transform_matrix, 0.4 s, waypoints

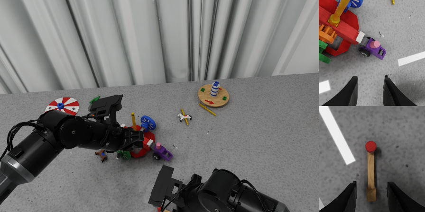R 176 -96 53, 12 24 -96, 90 -44 0, 33. L 323 6 152, 29 -50 -82, -25 -86 44, 26. Camera 2 -30 654, 66 -7 -75, -10 -99 0
right matrix: 0.427 0.896 0.124 0.176 0.862 -0.445 0.245 -0.096 0.275 0.002 -0.962 0.053; gripper: 0.033
left matrix: 0.926 -0.245 0.287 0.323 -0.074 -0.864 -0.499 0.006 0.371 0.440 -0.818 0.152; gripper: 0.026

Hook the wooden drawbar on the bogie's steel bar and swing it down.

right matrix: 0.433 0.894 0.117 0.177 0.860 -0.449 0.241 -0.094 0.268 -0.004 -0.963 0.047
left matrix: 0.925 -0.250 0.287 0.323 -0.078 -0.862 -0.500 0.006 0.373 0.440 -0.817 0.152
